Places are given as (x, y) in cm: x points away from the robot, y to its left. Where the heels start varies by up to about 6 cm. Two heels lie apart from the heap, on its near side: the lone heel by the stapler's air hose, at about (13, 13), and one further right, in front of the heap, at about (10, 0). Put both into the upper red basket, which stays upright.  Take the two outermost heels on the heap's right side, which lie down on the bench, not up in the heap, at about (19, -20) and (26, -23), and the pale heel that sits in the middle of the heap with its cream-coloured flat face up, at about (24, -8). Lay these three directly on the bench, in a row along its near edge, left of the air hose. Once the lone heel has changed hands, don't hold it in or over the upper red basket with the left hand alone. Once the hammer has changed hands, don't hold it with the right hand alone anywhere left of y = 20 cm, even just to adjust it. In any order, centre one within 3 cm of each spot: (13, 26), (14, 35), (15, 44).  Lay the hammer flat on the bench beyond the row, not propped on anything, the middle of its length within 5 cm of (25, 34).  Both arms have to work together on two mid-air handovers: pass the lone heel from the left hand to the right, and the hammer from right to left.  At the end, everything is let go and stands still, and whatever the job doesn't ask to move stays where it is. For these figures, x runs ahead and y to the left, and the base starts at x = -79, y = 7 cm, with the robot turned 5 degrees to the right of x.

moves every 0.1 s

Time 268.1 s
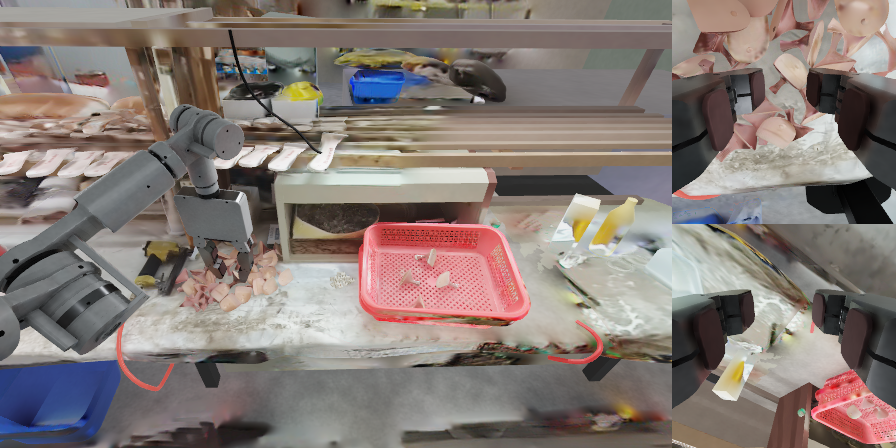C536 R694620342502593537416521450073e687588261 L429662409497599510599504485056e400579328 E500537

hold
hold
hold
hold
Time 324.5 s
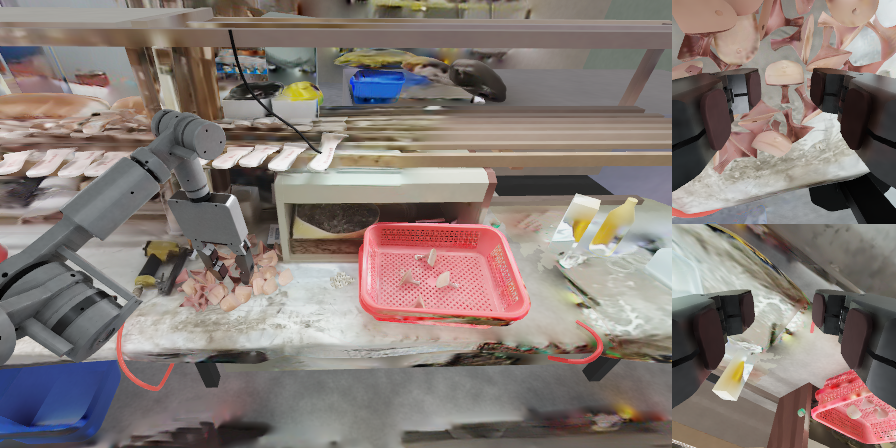C536 R694620342502593537416521450073e687588261 L430664409506599510597497476066e396583327 E500537

L500502500
L500503500
L500503500
L500503500e506502499
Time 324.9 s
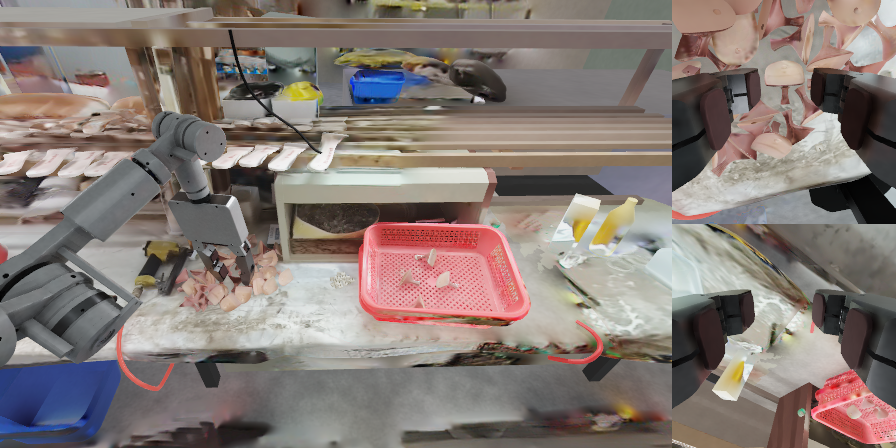C536 R694620342502593537416521450073e687588261 L430665409506599510597497476066e396584327 E500537

L500502500e506502500
L502502499
L500503500
L500503500
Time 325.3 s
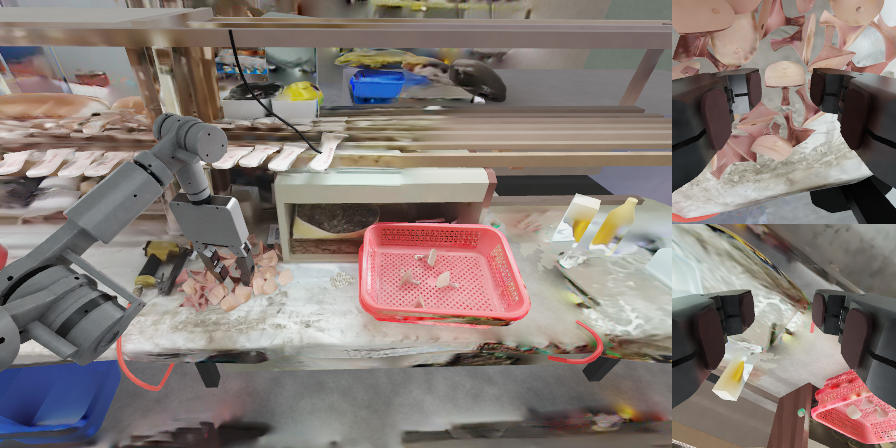C536 R694620342502593537416521450073e687588261 L430666409506599510597497476064e397585326 E500537

L500502500
L500502500
L500502500
L500503500
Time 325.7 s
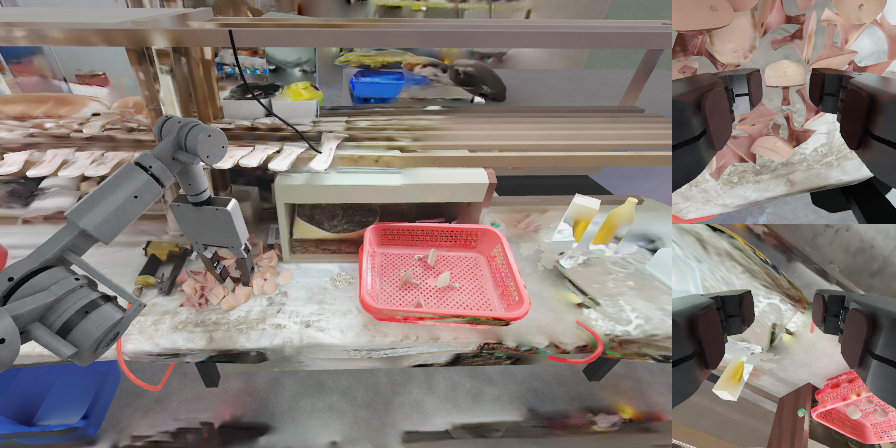C536 R694620342502593537416521450073e687588261 L430666409506599510597497476064e397585326 E500537

L500503500
hold
hold
hold
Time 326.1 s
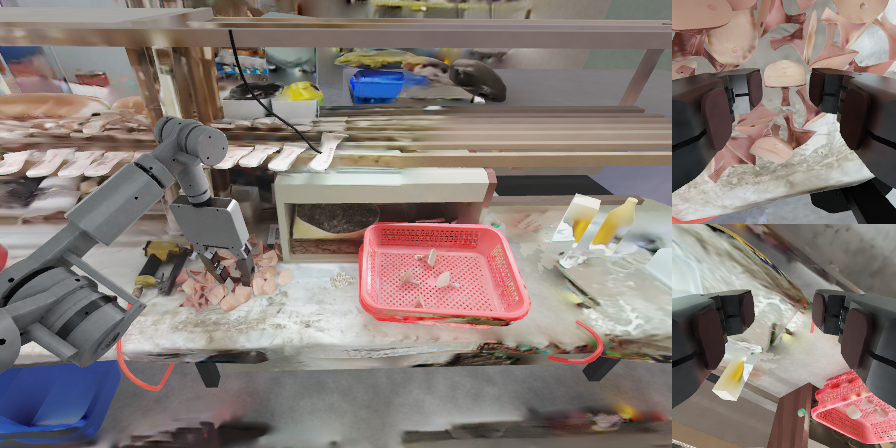C536 R694620342502593537416521450073e687588261 L430667409506599510597497476065e397586326 E500537

hold
hold
hold
hold
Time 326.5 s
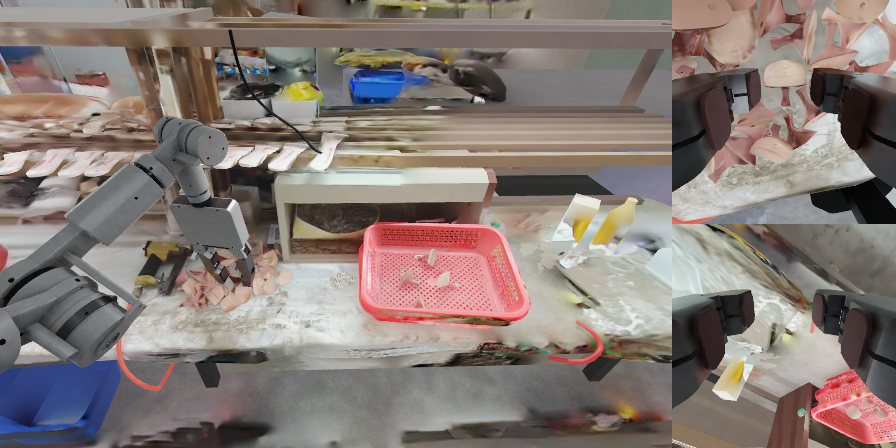C536 R694620342502593537416521450073e687588261 L430667409506599510597497476066e397586326 E500537

hold
hold
hold
hold
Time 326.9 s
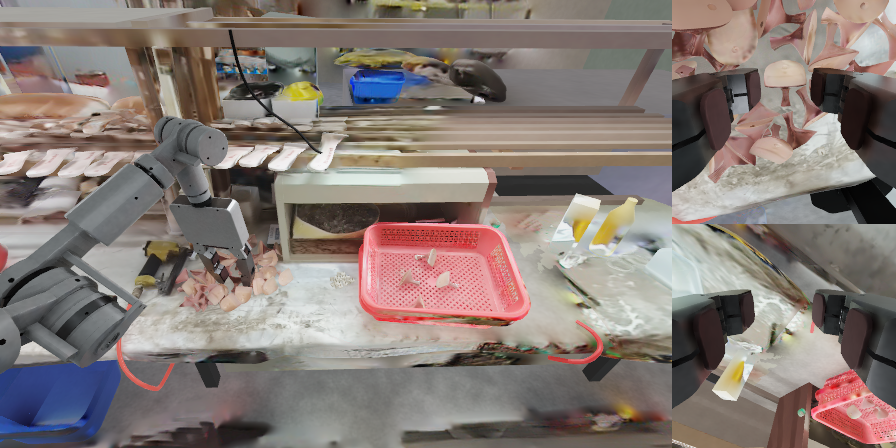C536 R694620342502593537416521450073e687588261 L430667409506599510597497476065e397586326 E500537

hold
hold
hold
hold
